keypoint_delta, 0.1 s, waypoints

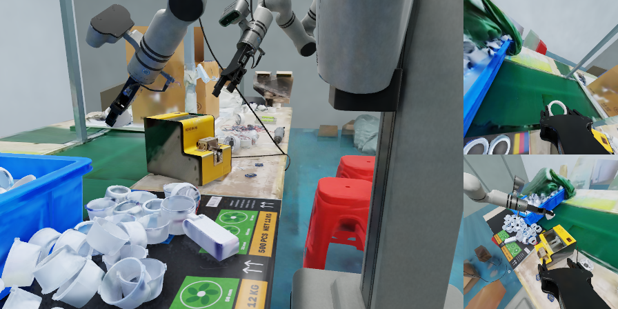R -20 63 883, -42 74 -53, -57 24 79, 62. L -250 104 723, -57 64 52, 28 -45 85, 45. Camera 274, 0 26 96, 100 0 0

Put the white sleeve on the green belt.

R497498495503507502500506512 L491503500495509485500495502
